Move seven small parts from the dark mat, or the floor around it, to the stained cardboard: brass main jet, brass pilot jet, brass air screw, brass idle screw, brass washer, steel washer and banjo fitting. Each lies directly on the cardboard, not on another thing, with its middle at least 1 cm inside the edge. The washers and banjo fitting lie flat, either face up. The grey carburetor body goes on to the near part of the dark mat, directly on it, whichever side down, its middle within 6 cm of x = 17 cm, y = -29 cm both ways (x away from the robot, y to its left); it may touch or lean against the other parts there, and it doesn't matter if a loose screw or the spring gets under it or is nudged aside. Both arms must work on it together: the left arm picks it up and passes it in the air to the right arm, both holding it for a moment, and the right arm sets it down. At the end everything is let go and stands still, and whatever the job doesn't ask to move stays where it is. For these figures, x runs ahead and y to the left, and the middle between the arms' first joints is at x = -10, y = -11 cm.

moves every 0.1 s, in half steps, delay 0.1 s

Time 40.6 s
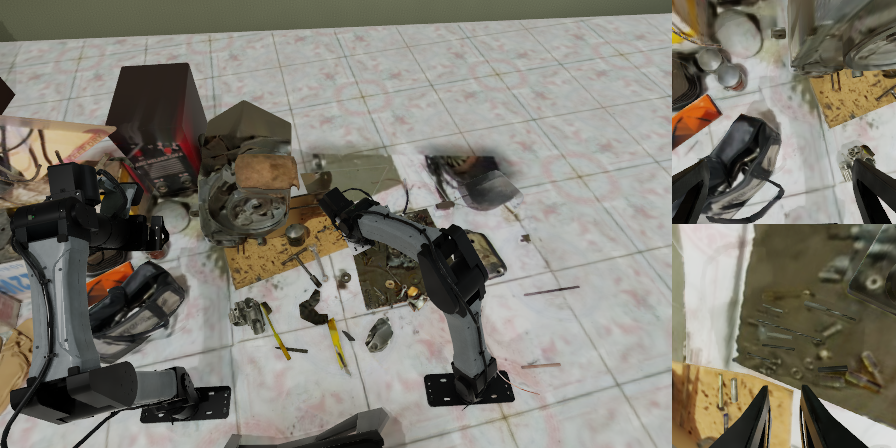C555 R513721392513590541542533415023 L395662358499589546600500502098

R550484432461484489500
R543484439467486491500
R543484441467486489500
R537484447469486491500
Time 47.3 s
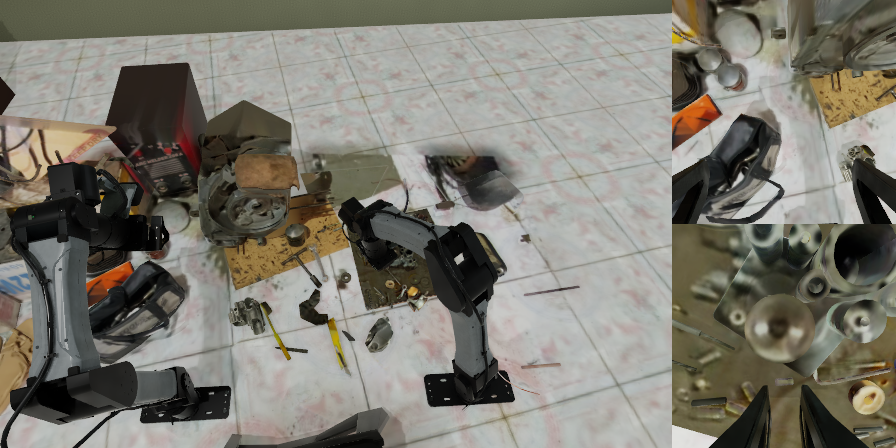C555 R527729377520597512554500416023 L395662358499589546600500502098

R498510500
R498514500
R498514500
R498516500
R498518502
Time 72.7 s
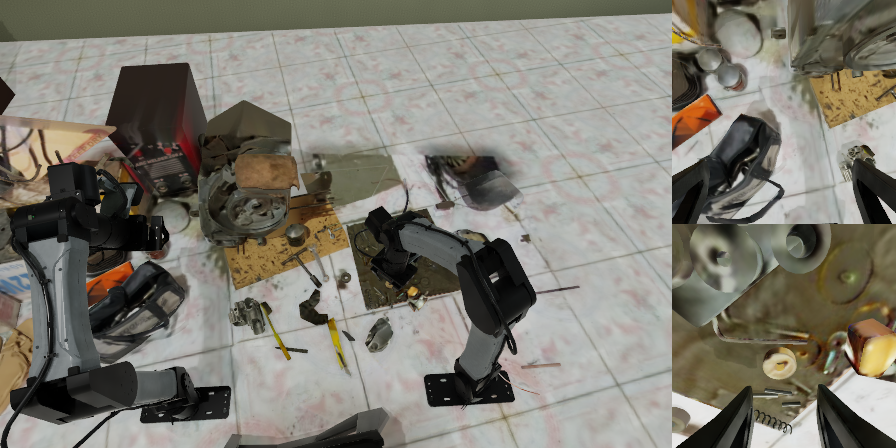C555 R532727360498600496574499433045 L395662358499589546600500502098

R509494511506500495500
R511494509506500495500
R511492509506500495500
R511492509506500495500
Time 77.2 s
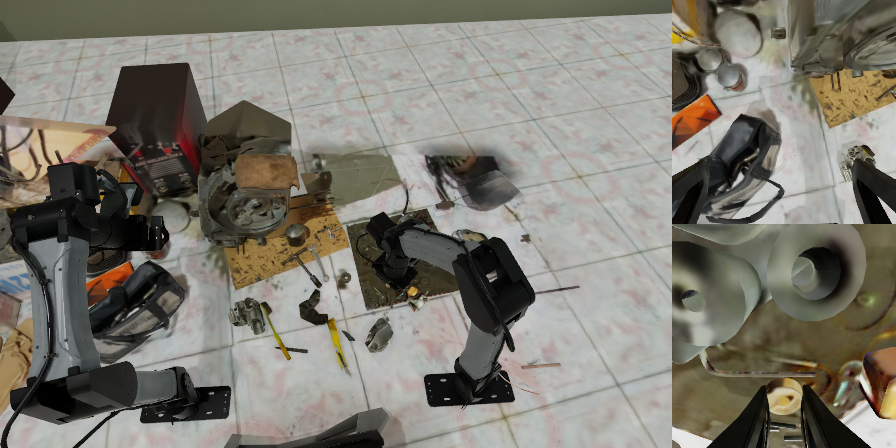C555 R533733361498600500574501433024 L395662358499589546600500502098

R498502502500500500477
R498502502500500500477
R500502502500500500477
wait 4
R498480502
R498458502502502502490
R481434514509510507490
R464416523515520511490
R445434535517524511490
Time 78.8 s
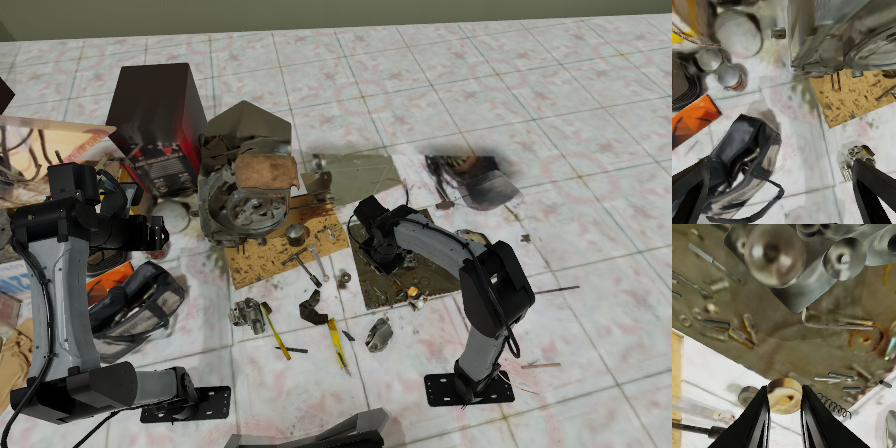C555 R520721370491599513564516425024 L395662358499589546600500502098

R421508556513526511490
R417502561517528513490
R417502561519528514490
R419504559519530514490
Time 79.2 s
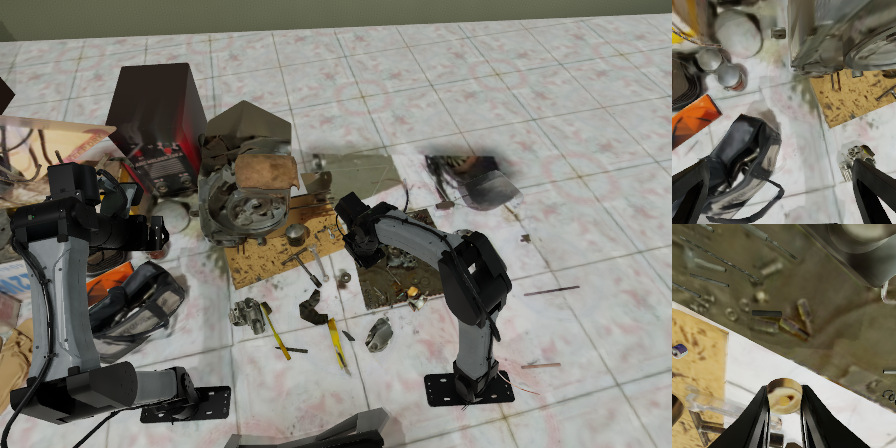C555 R509721378488597520556523421024 L395662358499589546600500502098

R417506559519530514490
R417506561521530516490
R425506556519528514490
R438512549517526513490
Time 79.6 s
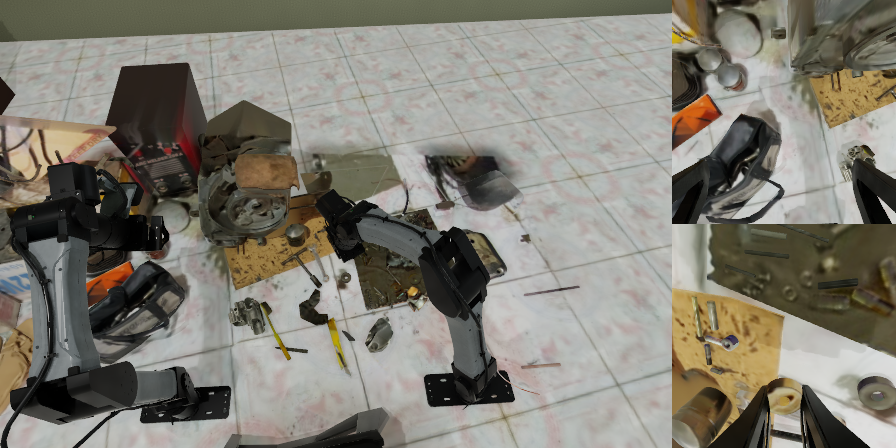C555 R496722387485594532544535417024 L395662358499589546600500502098

R446518544515522511490
R463530533511516507490
R472538524508512505490
R481542516504508504490
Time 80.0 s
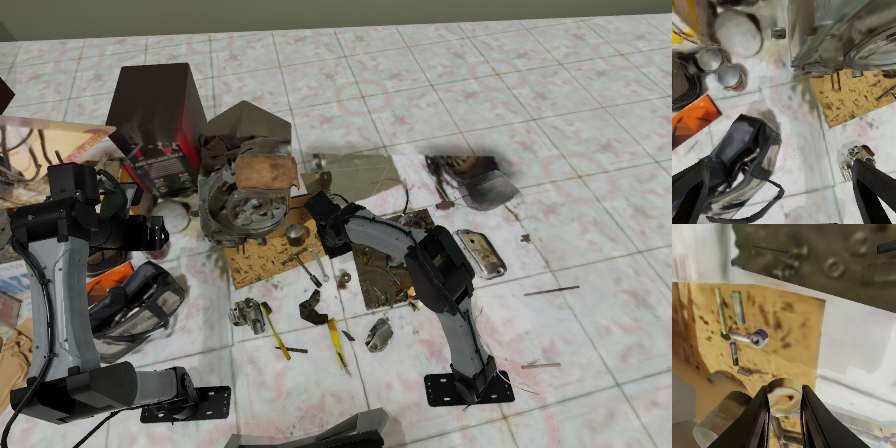C555 R491724391485592537536540416024 L395662358499589546600500502098

R483544513504504504490
R487536509
R492532503
R494526499
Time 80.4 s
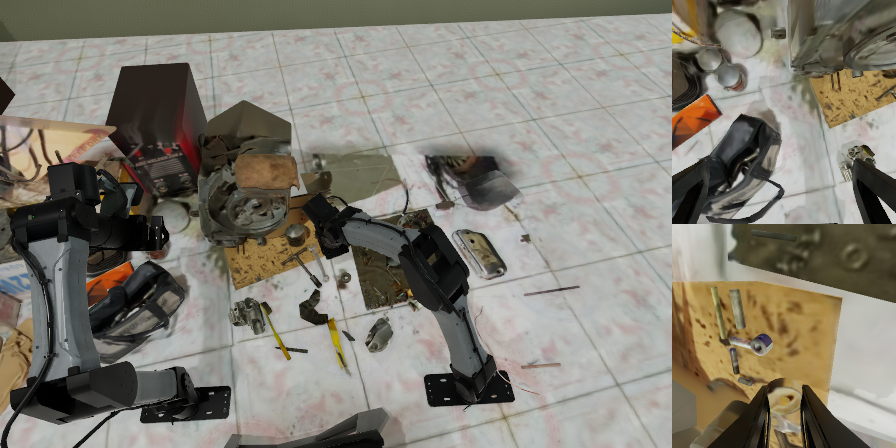C555 R489727393484590540534543416024 L395662358499589546600500502098

R496524498
R498524498498502498514
R498526496498502498511
R498526496498502498510
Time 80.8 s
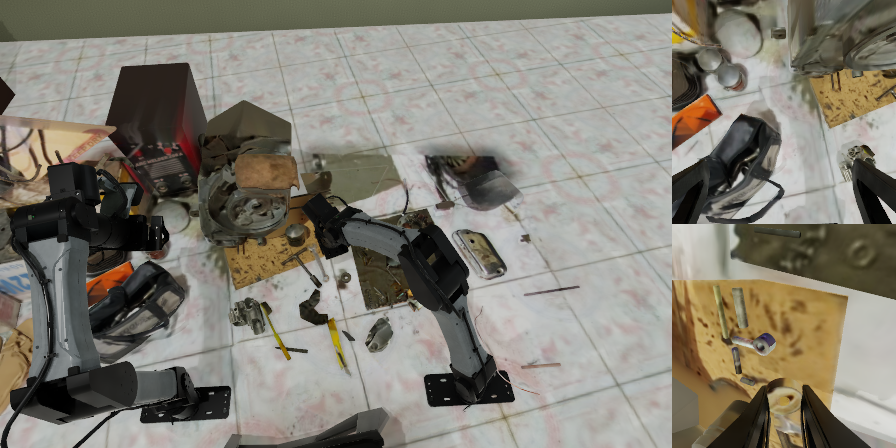C555 R489727393483590540534544417035 L395662358499589546600500502098

R498526496
R498526496
R498526496
R499502494
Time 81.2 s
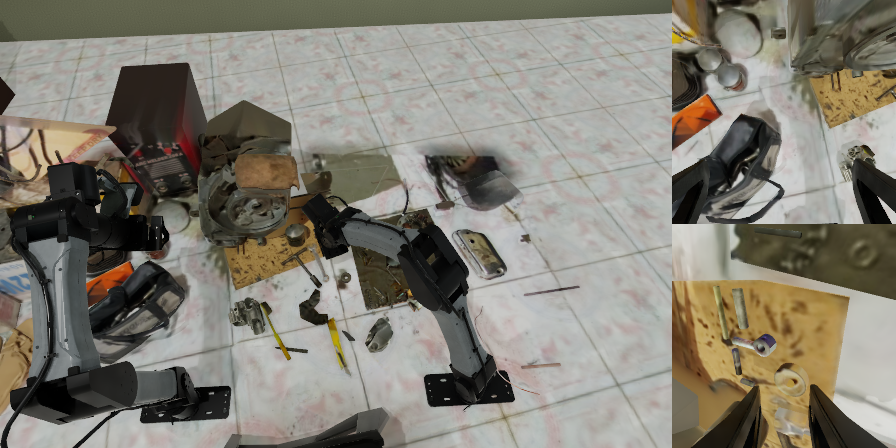C555 R489729394484590540534543416035 L395662358499589546600500502098

R498474496
R501436492498498498500
R503410488496496498500
R508406477490488495500
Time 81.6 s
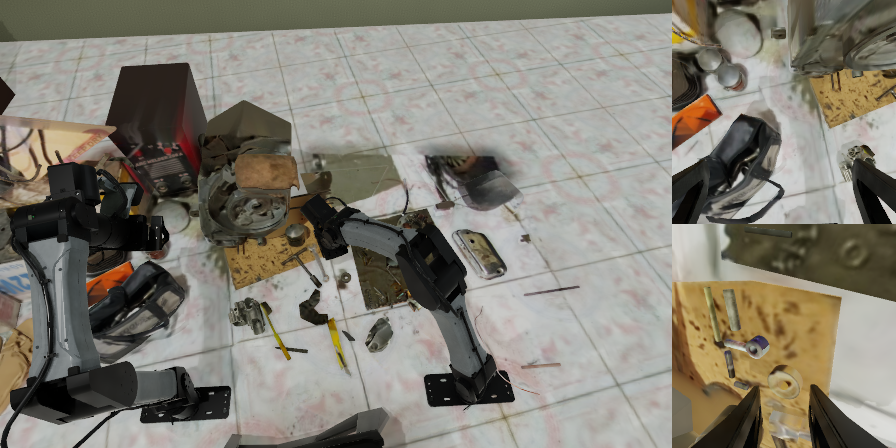C555 R489726393486591539534541416035 L395662358499589546600500502098

R517414461483478491500
R531440436475470486506
R543460417471464484506
R538470431477472488500
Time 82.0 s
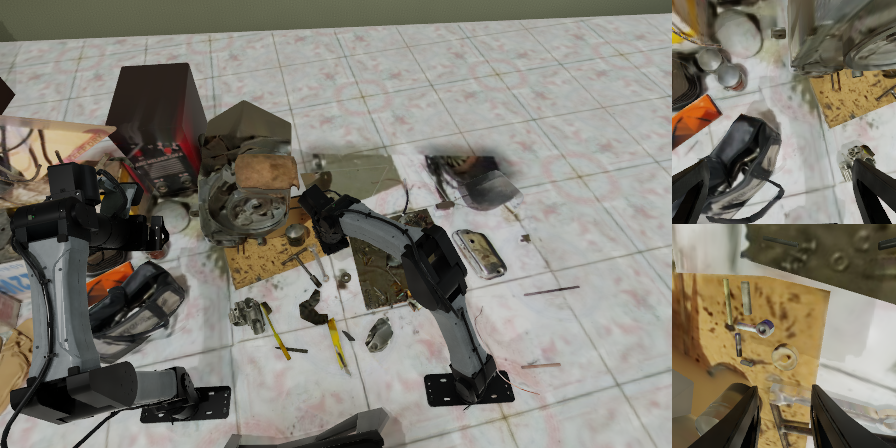C555 R490721389488594531543533416038 L395662358499589546600500502098

R540478431477472490500
R538484431475470490500
R542488425471464486506
R540486427469464485506
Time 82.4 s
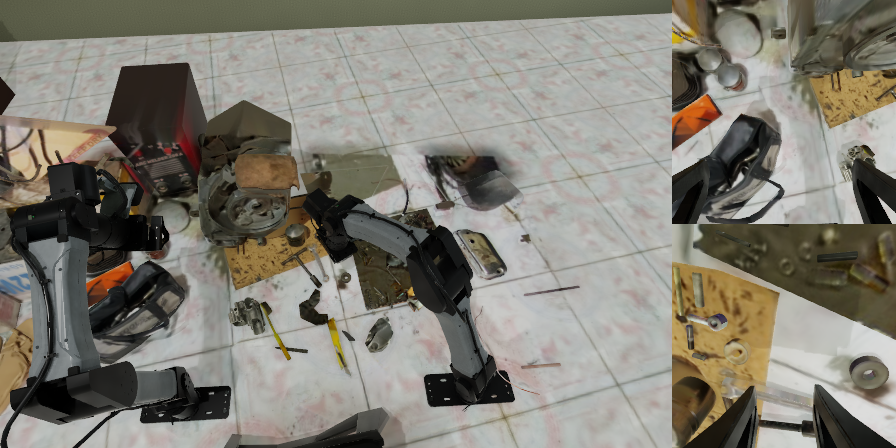C555 R495722381493598519555520419041 L395662358499589546600500502098

R531480444477470490500
R528484450477472492500
R526488456479474492500
R524492458479476492500
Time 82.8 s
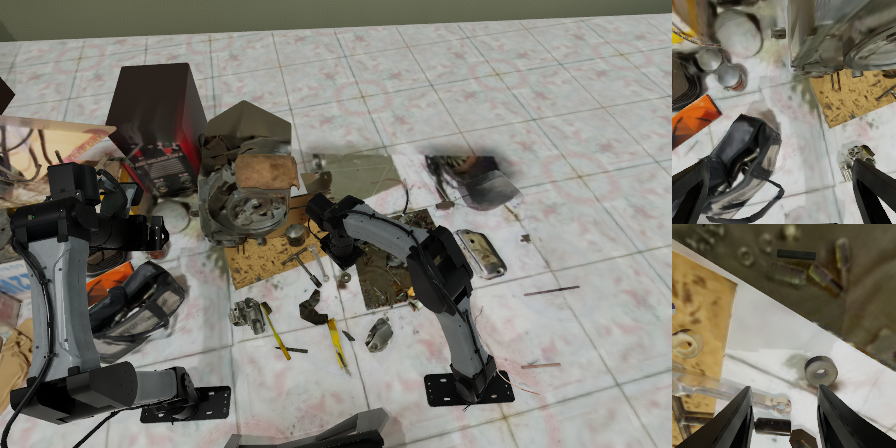C555 R500723373498600507568506427046 L395662358499589546600500502098

R519490465482482494500
R514496473486488497500
R512502479490494499500
R510508481492496501500
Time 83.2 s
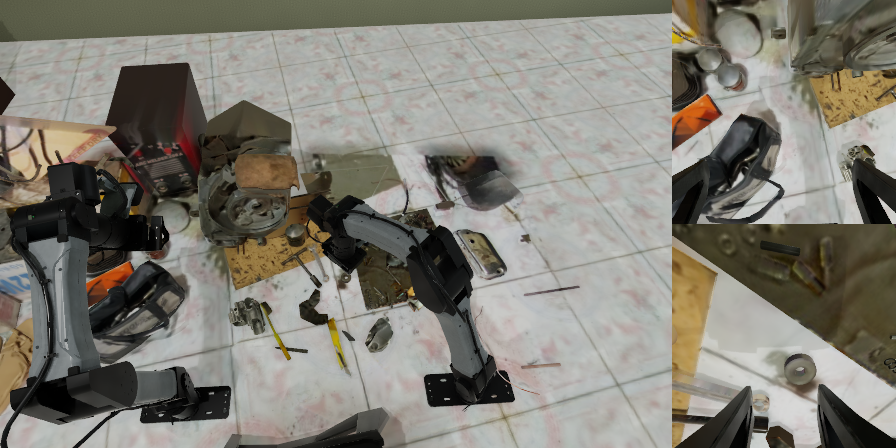C555 R501723371501600503573501431046 L395662358499589546600500502098

R510512481492496501500
R505508486494498503500
R501502490496498504500
R499498492496498504500
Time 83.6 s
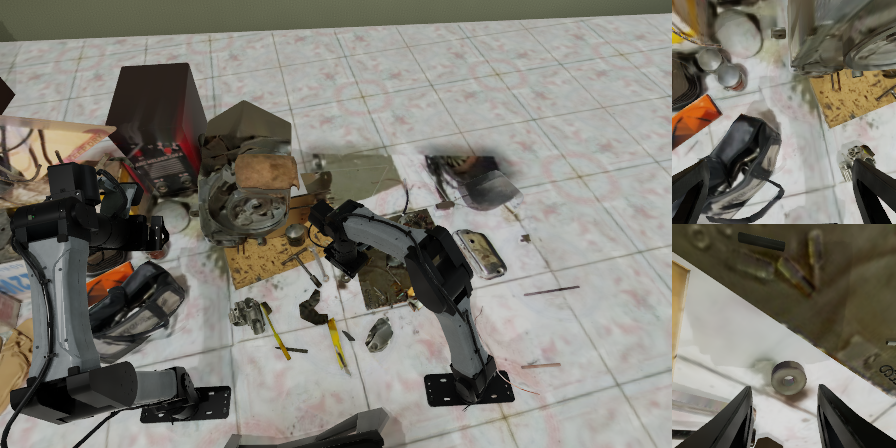C555 R503727369502600501573499432046 L395662358499589546600500502098

R499494492496498504500
R501492492496498504500
R501492490496498504500
R501492490496498504500
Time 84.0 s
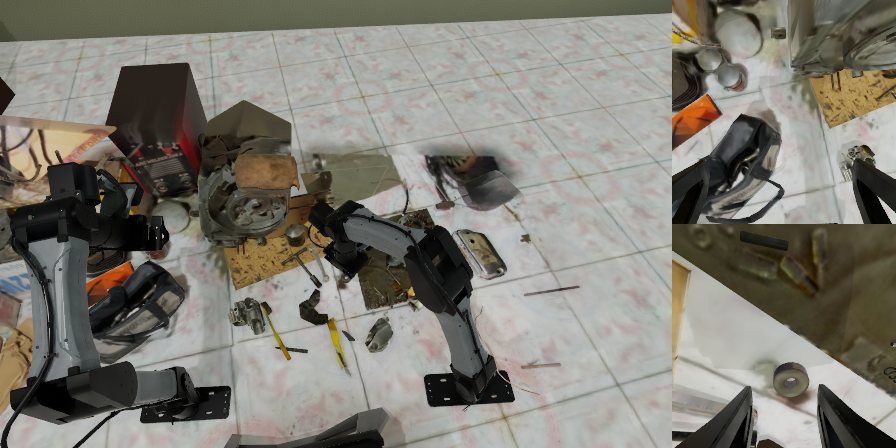C555 R503727370502600501573500432046 L395662358499589546600500502098

R503492490496498504500
R501490490496498504500
R501488490496498504500
R501488490496498504500
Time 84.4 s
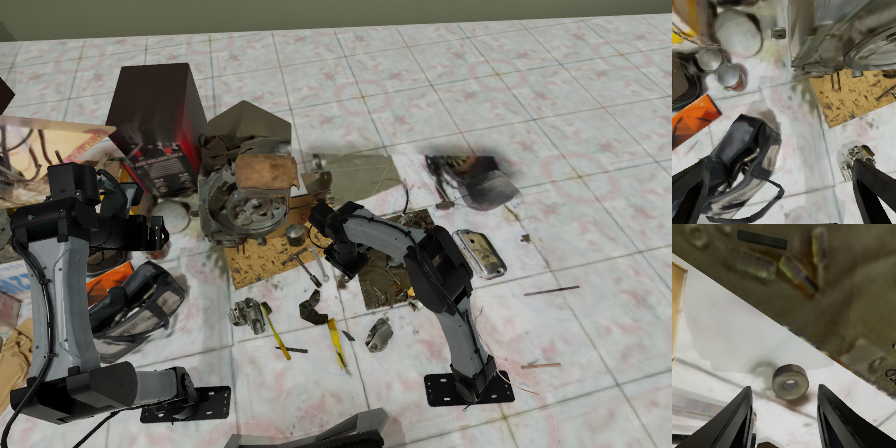C555 R503728370502600501573500432046 L395662358499589546600500502098

R501488490496498504500
R501488490496498504500
R501488490496498504500
R501488490496498504500
R503488492
R503488492
R504486494
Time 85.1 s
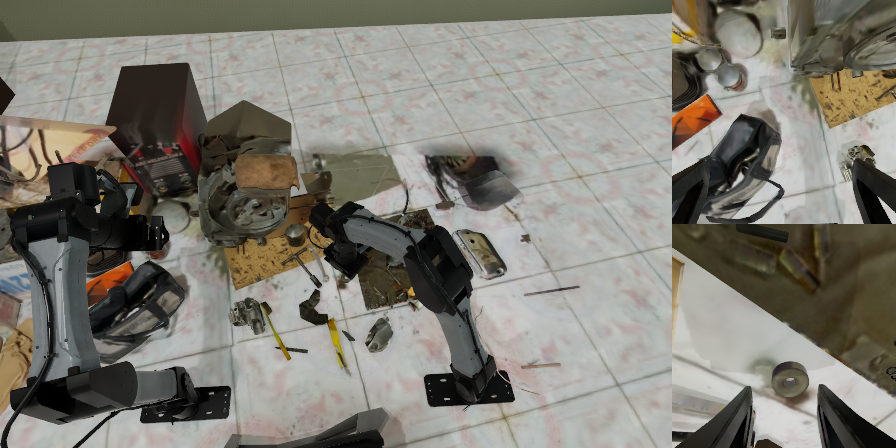C555 R502728369501600500574499432046 L395662358499589546600500502098

R504486496
R504486498
R504486498
R504486498
R504486498
R504486498
R504486498
R504486498
R502486498
R502492498
R502498496
R502504496
R500508496
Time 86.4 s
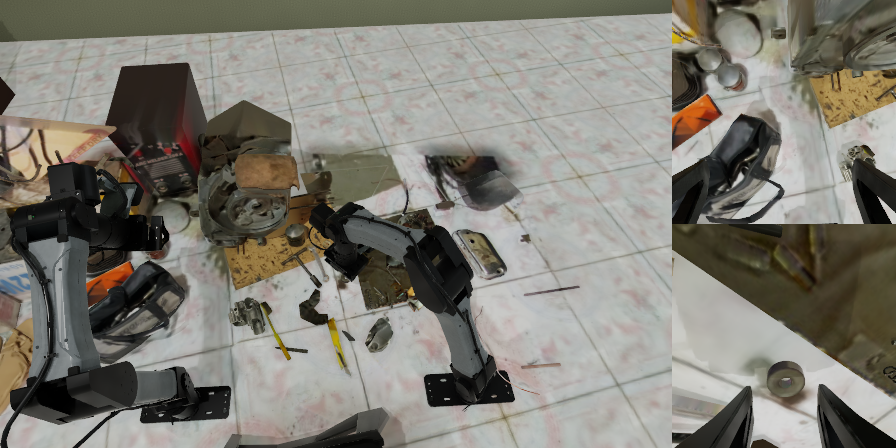C555 R503729367502600498574497433046 L395662358499589546600500502098

R494504501
R492504503
R492506505
R492508503
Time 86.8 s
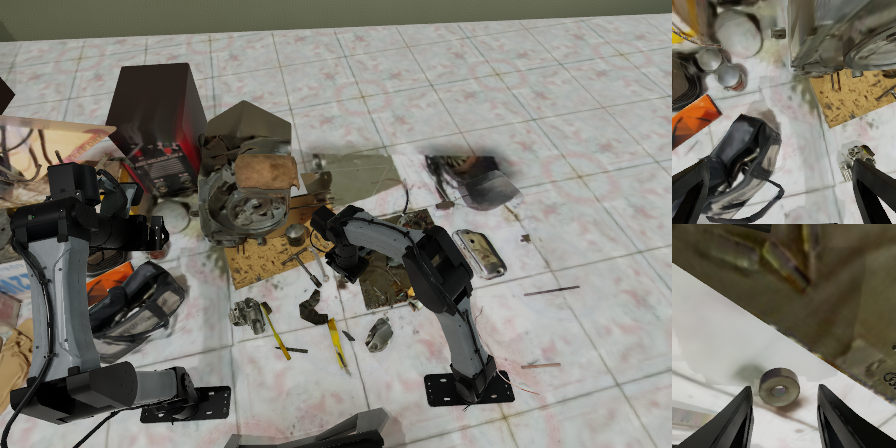C555 R503731367502600498574498433046 L395662358499589546600500502098

R494510503
R492512503
R494512503
R494514501
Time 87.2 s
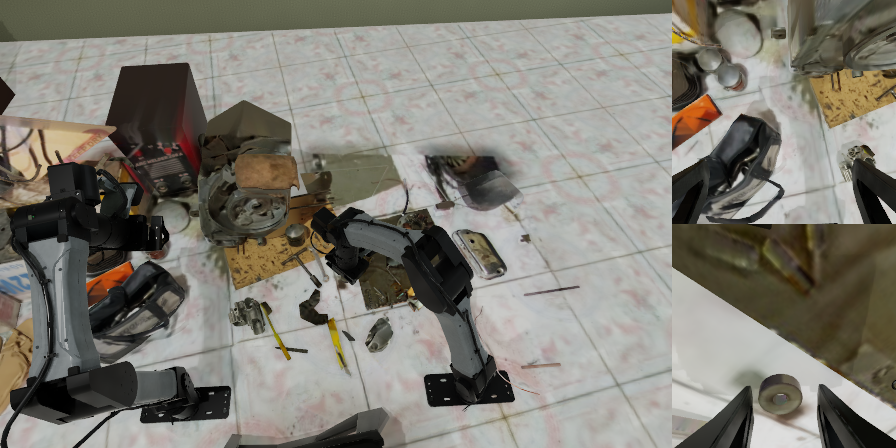C555 R503732367501600499574498433046 L395662358499589546600500502098

R494516503
R494520503
R494524501
R500500500
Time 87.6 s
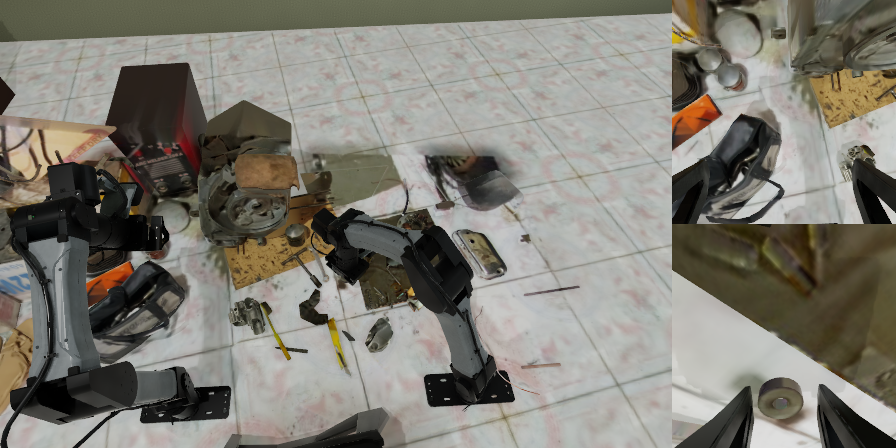C555 R503733367501600499574499433046 L395662358499589546600500502098

hold
hold
hold
R498500502500500500460
R498502502500500500460
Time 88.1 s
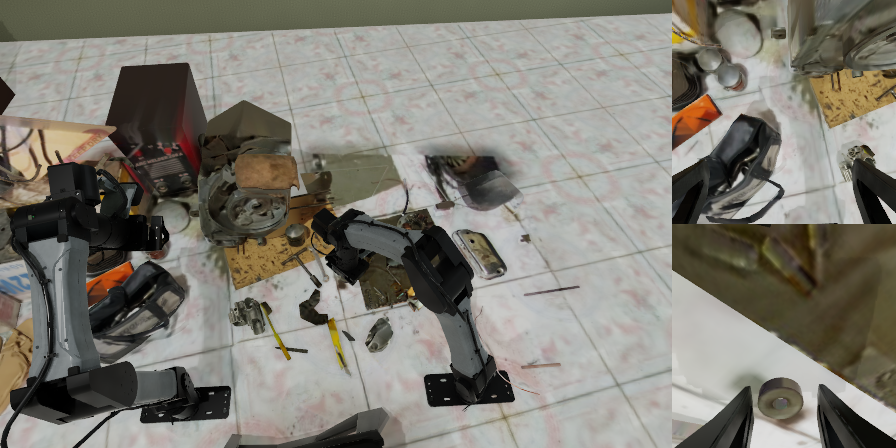C555 R503733367501600499574499433028 L395662358499589546600500502098

R498502502500500500473
R498502502500500500473
R498502502500500500473
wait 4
R498480502502502502490 L515514493494498497500
R498458502 L529528488488494497500
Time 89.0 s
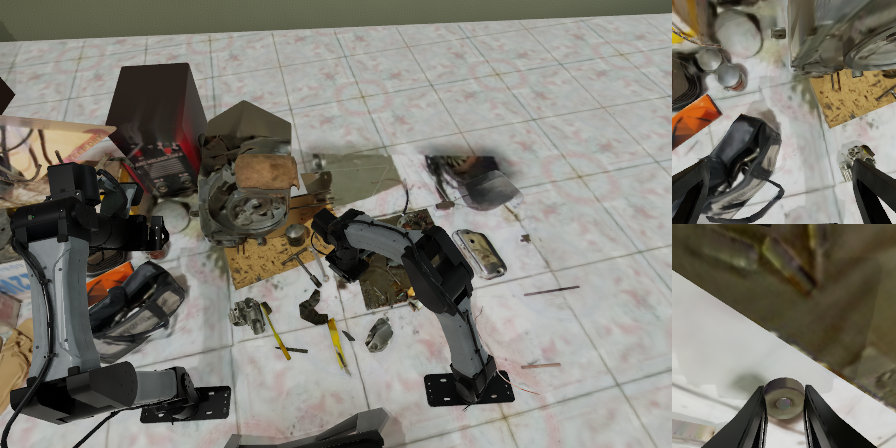C555 R503733367501600499574499433028 L395662358499589546600500502098

R497440510508512505490 L548548480480490494500
R497428516513520509490 L559558473476486494500
R501428516515524509490 L551552468476482494500
R501440538517526511490 L549552466476478494500
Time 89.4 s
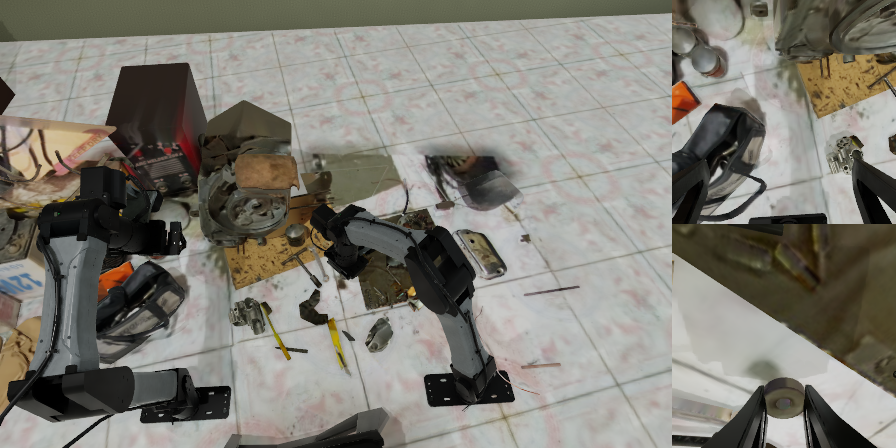C555 R502728369498600502571503430028 L404669356502593537600497503098

R499458562519528512490 L549552466474476496500
R496472574519528510490 L551556464474478496500
R497482578521530510490 L551558464474478496500
R494494574519530510490 L551564464472476496500
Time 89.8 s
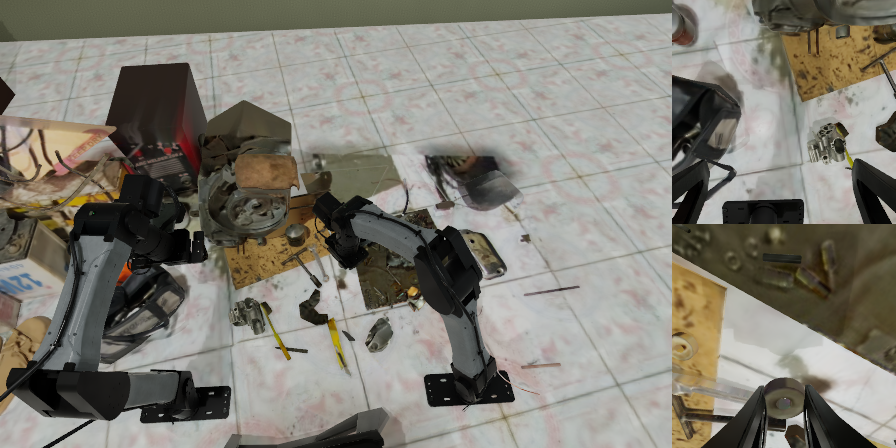C555 R501721377492599510561513422028 L415678352503597525599494510098

R494506566517528508490 L551562466472478496500
R494508568519530508490 L553564470472478496500
R492504572521532510490 L555566473472478496500
R494500572523532510490 L554564475474478496500
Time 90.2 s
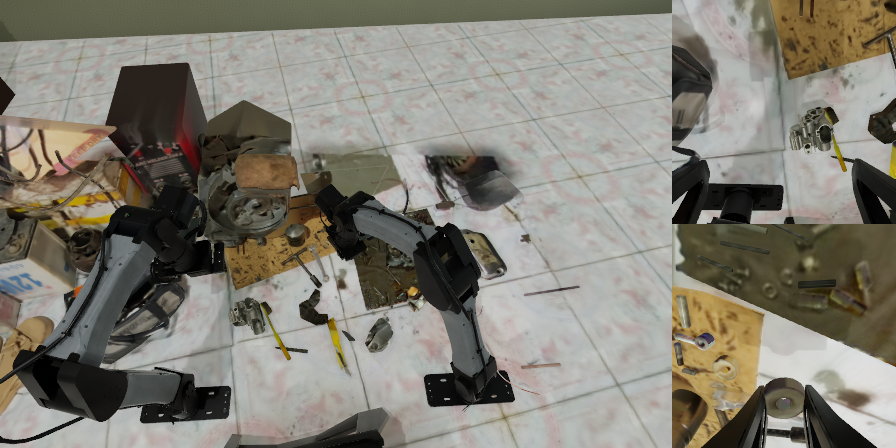C555 R500722384489598518550521416028 L424688347504599512598494518098

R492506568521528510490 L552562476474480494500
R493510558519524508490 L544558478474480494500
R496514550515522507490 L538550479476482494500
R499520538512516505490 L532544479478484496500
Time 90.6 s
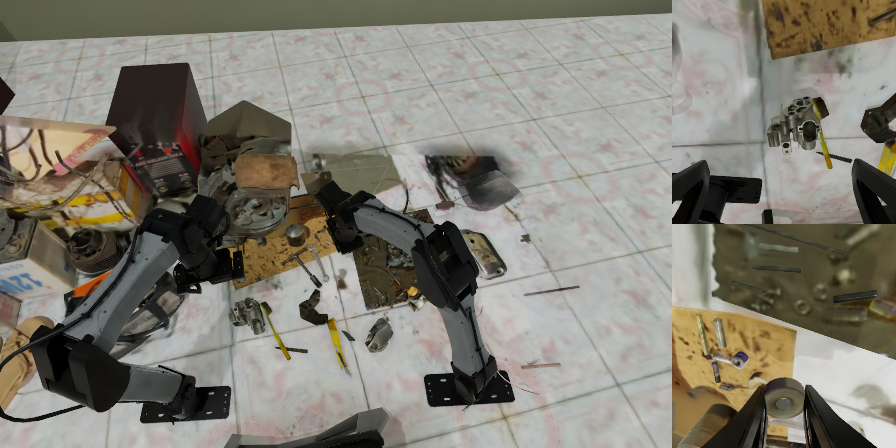C555 R498723391487596526540529413028 L431697345507600502596493525098

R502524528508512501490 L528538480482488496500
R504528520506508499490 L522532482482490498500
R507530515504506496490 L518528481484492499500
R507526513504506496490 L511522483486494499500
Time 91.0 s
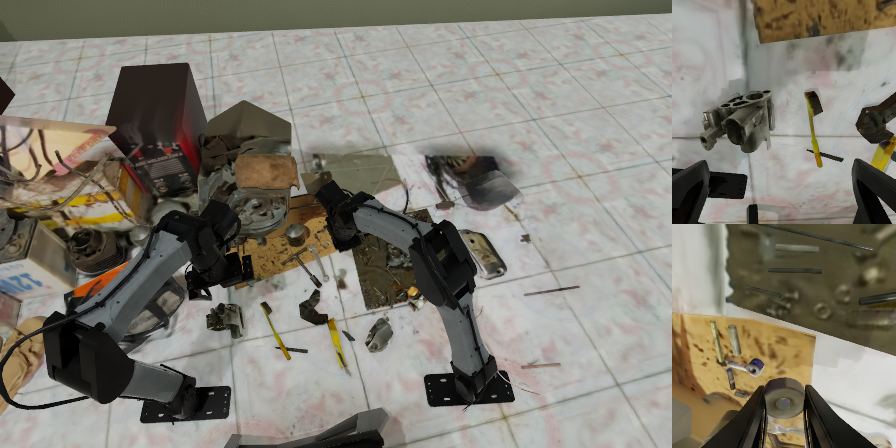C555 R498725393486595529537532413028 L435701344509599496595492530098

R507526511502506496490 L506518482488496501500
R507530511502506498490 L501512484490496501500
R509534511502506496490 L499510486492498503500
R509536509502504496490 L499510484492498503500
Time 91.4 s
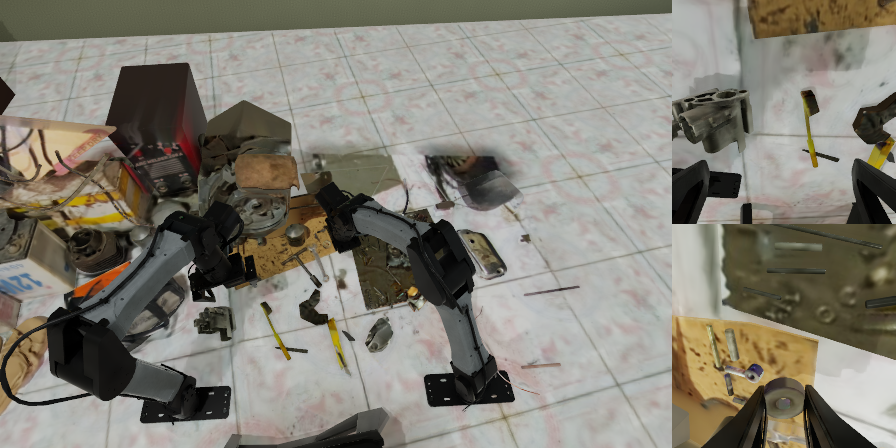C555 R497727394486595529537532413028 L436702344511599496594491532098

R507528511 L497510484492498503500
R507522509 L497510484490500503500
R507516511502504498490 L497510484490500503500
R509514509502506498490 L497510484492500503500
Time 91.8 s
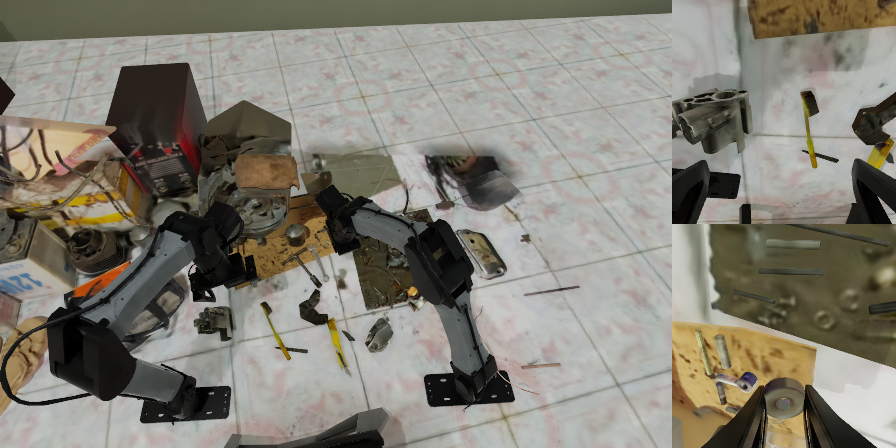C555 R497729394486595529537532413028 L436702344511599496594491532098

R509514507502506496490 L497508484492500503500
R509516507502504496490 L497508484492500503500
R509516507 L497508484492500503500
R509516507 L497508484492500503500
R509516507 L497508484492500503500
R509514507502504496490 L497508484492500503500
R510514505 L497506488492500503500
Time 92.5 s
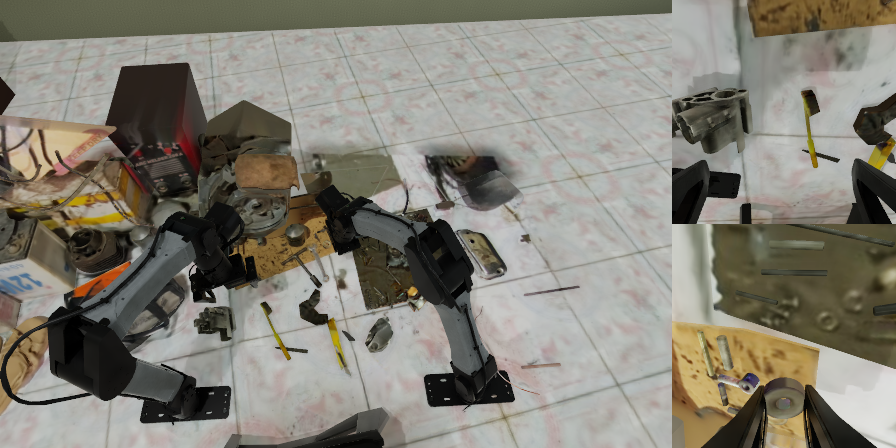C555 R497729394486594530536533413028 L436702344510599495594492532098

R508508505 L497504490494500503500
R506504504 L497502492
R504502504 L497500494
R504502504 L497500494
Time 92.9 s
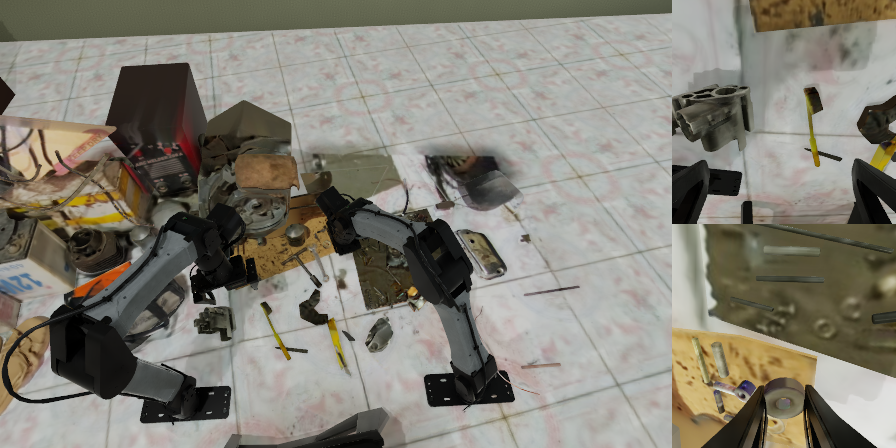C555 R498730395487594531536533413028 L436703343510599493594493532098

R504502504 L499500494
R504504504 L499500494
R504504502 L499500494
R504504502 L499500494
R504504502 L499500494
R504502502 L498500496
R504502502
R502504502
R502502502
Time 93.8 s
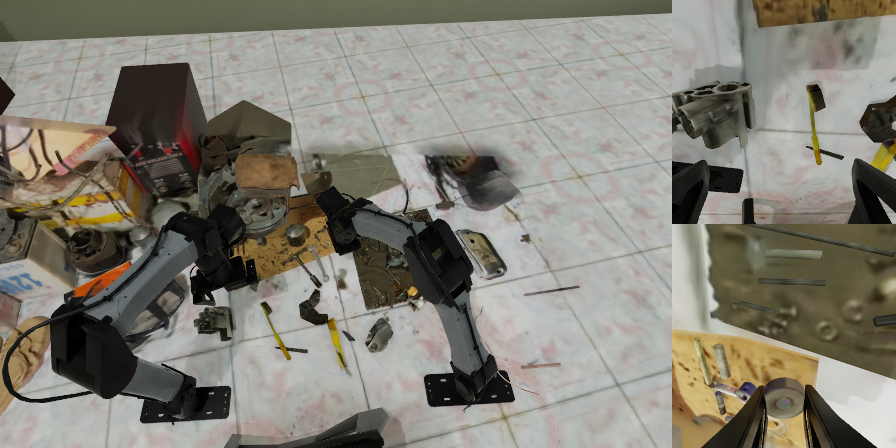C555 R498730395487594531536533413028 L436703342509599492595494532098

R502502502
R502502502
hold
R502502502500502500514 L477504490504502502500
R502502502500502500511 L456512480506504504500
R502502500500502500510 L432518468509506509500
R505506492 L416516471517508511500
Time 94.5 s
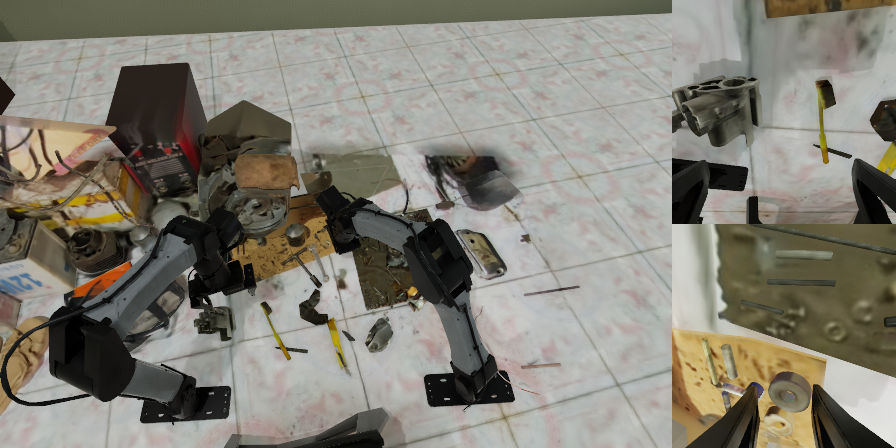C555 R498730396487594532535535413038 L433705339508599489595496532098

R505506492 L429510482519510510500
R505482492 L433512486517512509500
R505460492 L433514488517514511500
R507432487 L448512494513512509500
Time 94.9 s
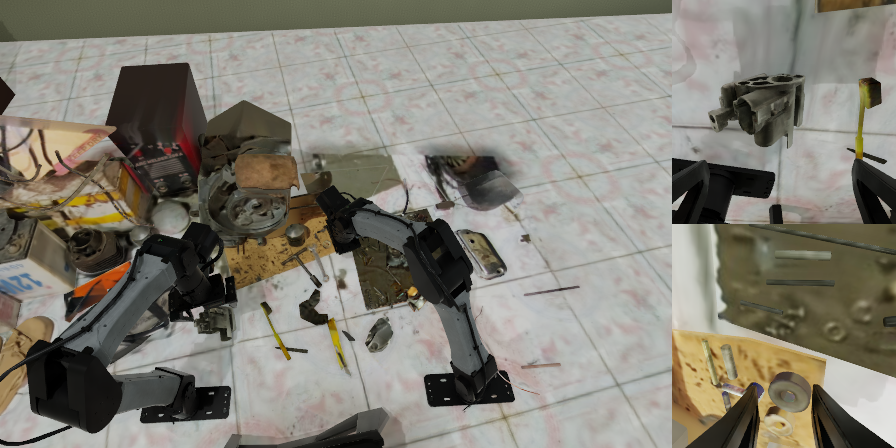C555 R498730395488594531535533413038 L421708333504600494595498530098

R508404483 L468504501511510507500
R507416485 L485498511510508505500
R512418475508490497500 L489500511508506503500
R517422467517482493500 L491500509508504503500
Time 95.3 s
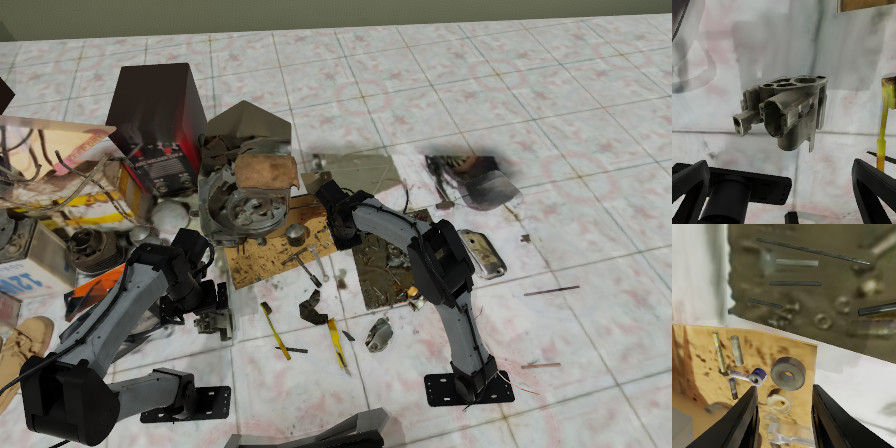C555 R499723394489595530536532412038 L418708332502600496596499527098

R524432456525472488509 L491500509508502503500
R521440448531462485509 L491500509508502503500
R514446451537456485510 L491500507508502503500
R511446461539454485506 L491500507506502503500
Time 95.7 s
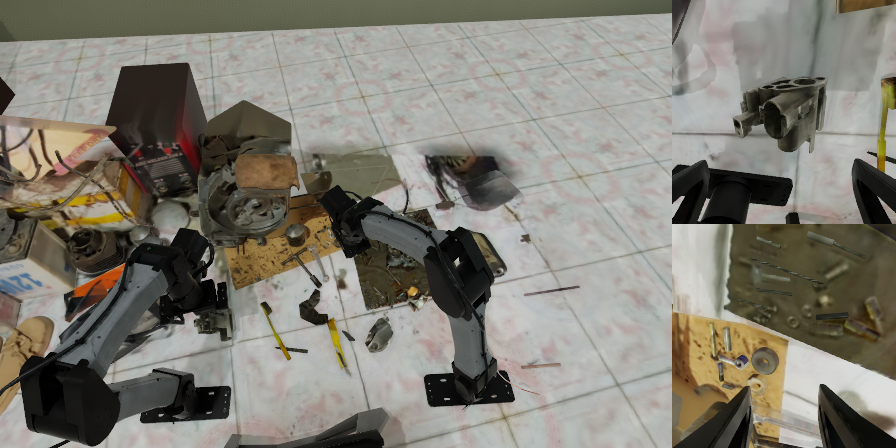C555 R505718385492593536550535421049 L418708332502600497596499526098

R511446469543454486508 L491500507506502503500
R508444475543454486506 L491500507506502503500
R504446474545454486508 L491500507506502503500
R500444474545454486506 L491500507506500503500
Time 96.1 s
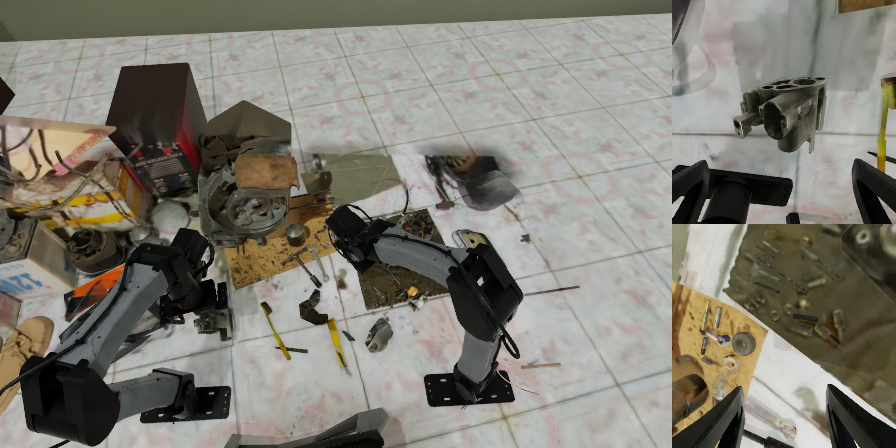C555 R509716377491587548569540440060 L418708332502600497597499526098

R498446472545454486508 L492500505506500503500
R496446472543454486506 L494500505506500503500
R492446471543454486507 L494498505
R491446469543456486505 L494498505
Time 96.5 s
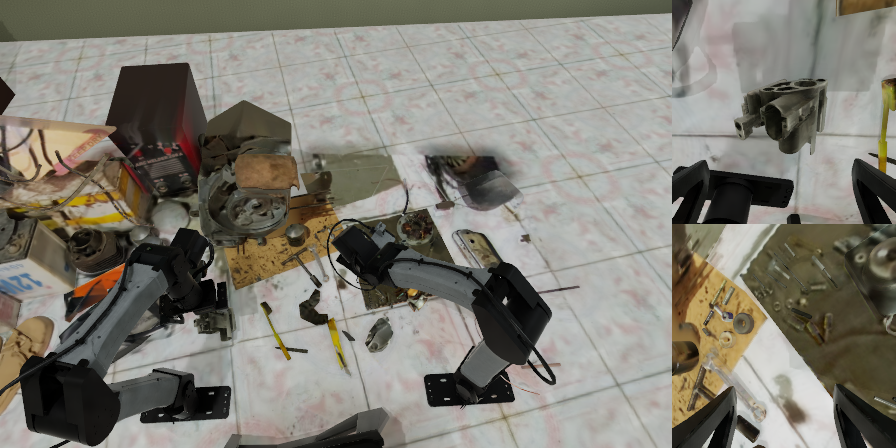C555 R511713370487580559584540464069 L418709333501600497597500526098

R489448465545456486506 L494498503
R489448465545456486500 L494498505
R487448463543456486506 L494498503
R483446462543456486505 L494498505
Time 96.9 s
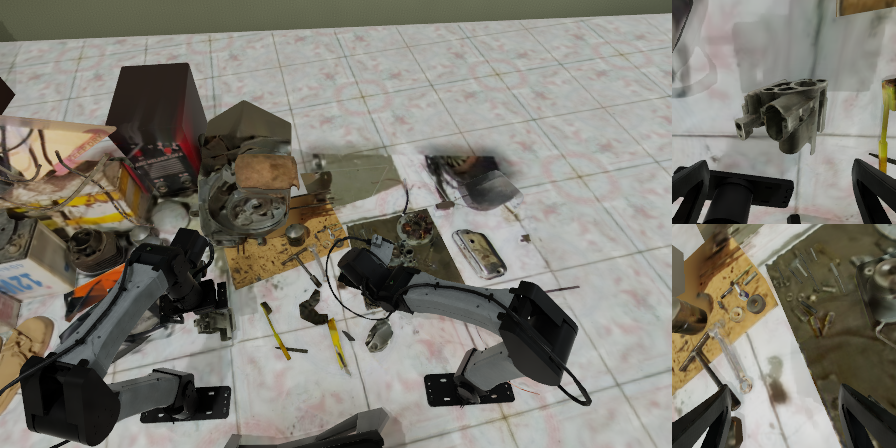C555 R511711362480571568593535491077 L418709333501600497597500526098

R481446458543458486506 L494498503
R482450456543458486500 L494498503
R480450454543458488506 L494498505
R480450454541458487505 L494498505
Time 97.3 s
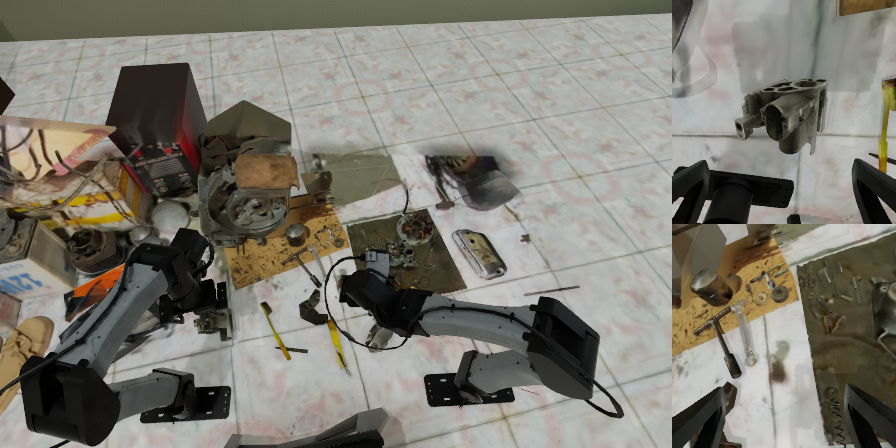C555 R509708354470561573595525518084 L418709333501600497597500526098

R478450454541458487507 L494498505
R478452456541460487500 L494498503
R482458472531472495500 L494498503
R484460475529474494500 L496498504
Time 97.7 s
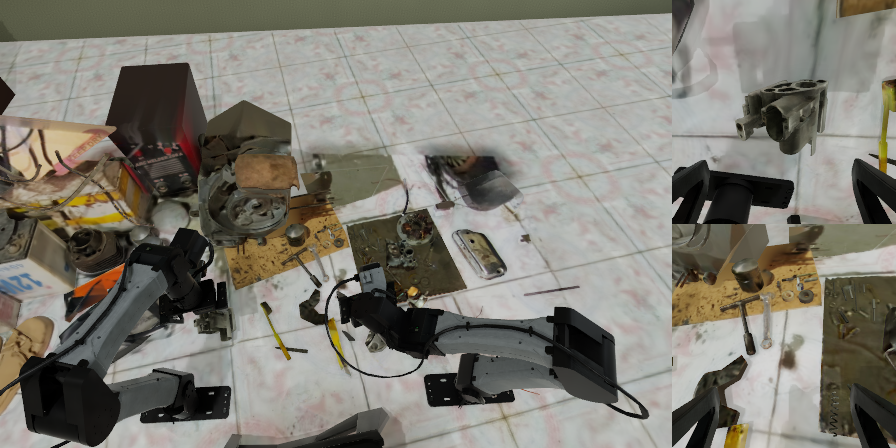C555 R508706346461554575591513538091 L418708333501600498597500526098

R484460477526476496500 L496500504
R484464471526474496500 L496500504
R486466479520480500500 L496500504
R487466483518484502507 L496500504
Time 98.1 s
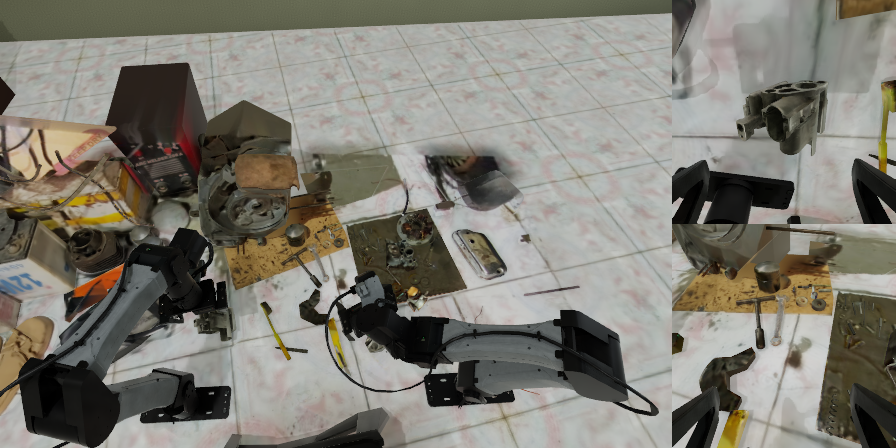C555 R506704342455549575586502551091 L418708333501600498597500526098

R487466483518486504507 L496500502
R488468481518484504500 L496500502
R488470481516484503500
R488468481516484503500
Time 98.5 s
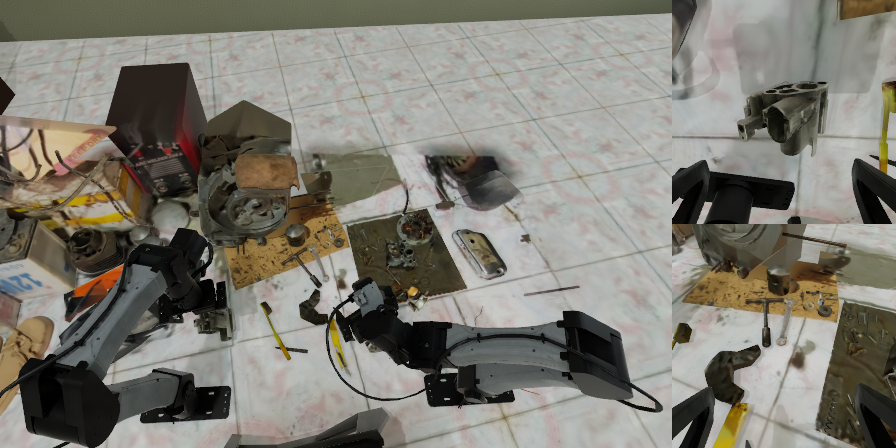C555 R506704340451546574582495557097 L418708333501600499597500526098

R487468483514486505500
R491472487511490507500
R493472493507494509500
R492474495505494510500
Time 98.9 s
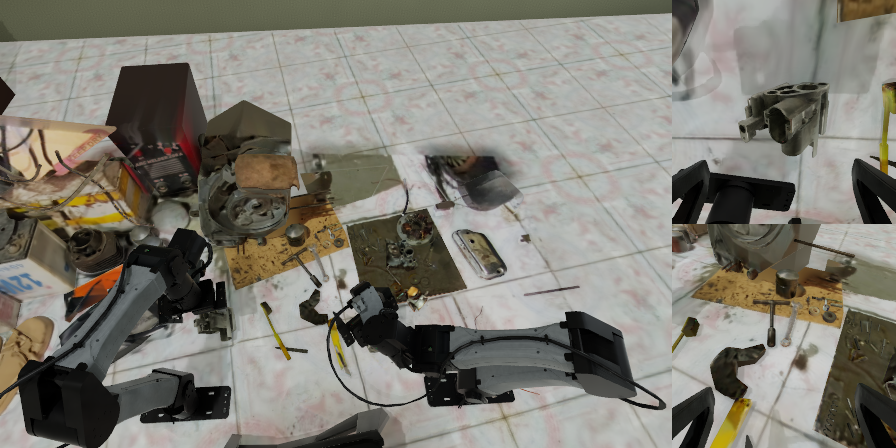C555 R505703338449544574579491560097 L417708333500600500597500526098

R490474495505496510500
R492474495505496510500
R492476495503496510500
R492476495503496510500
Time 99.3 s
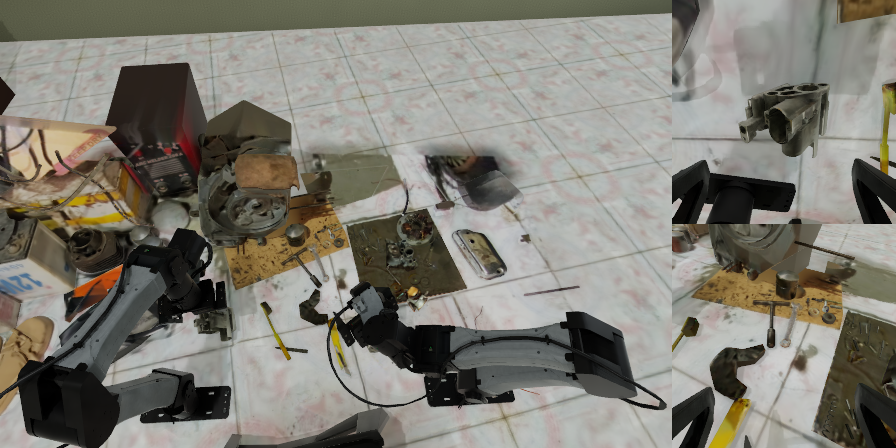C555 R505703338449544574579491560097 L417708333500600500597500526098

R492476495503496510500
R492476495503496512500
R492476495503496510500
R492476495503496510500
R490476495503496512500
R490476495503496512500
R490476495503496512500
R492476495503496510500
R492478495503496510500
R492480495503496510500
R492484495501496508500
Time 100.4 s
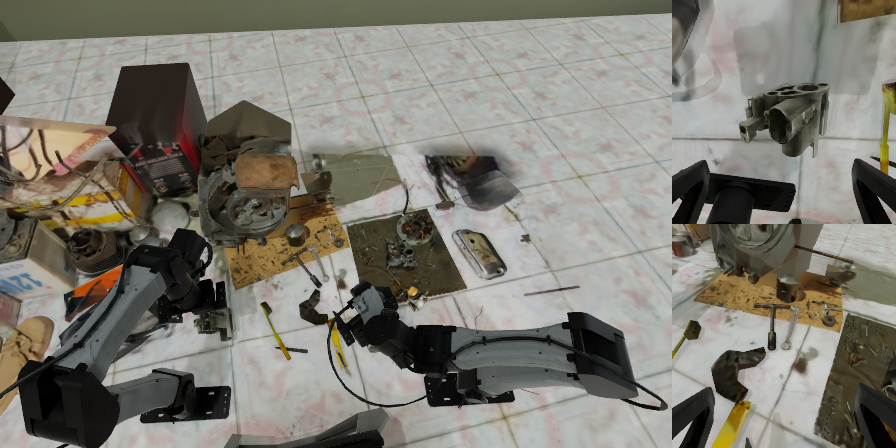C555 R505702338448542574579492560097 L417708333500600500597500526098

R494484496501496506500
R492484495501496506500
R492484495501496506500
R492484495501496506500
R492484495501498508500
R492484495501498508500
R494484496501498506500
R496486498501498506500
